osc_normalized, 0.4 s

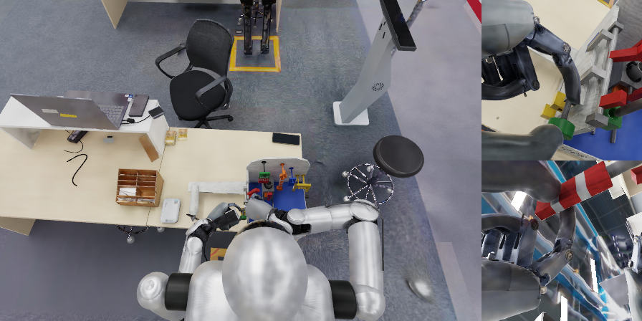R 336 18 308, 88 2 -48, -1 100 2, 7, tips 41 134 92, 40 146 114, 15 109 55, -1 115 59, -24 114 57. L 300 73 246, -1 -83 -56, -100 3 -3, 26, tips 41 -121 91, 44 -144 128, 17 -105 64, 1 -110 63, -23 -110 63. Camera -19 39 1316, 47 3 -88, 4 -100 -1

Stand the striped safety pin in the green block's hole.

[-0.004, 0.013, -0.009, 0.011, -0.013, 0.456, 1.00, 0.000, 0.000, 0.000, 0.000, 0.000, 0.000, 0.000, 0.000, 0.000, 0.000, 0.000, 0.000, 0.000, 0.000, 0.000, 0.000, 0.000, 0.000, 0.000, 0.000, 0.000, 0.34, 0.000, 0.000, 0.000, 0.000, 0.000, 0.000, 0.000, 0.000, 0.000, 0.000, 0.000, 0.000, 0.000, 0.000, 0.000]
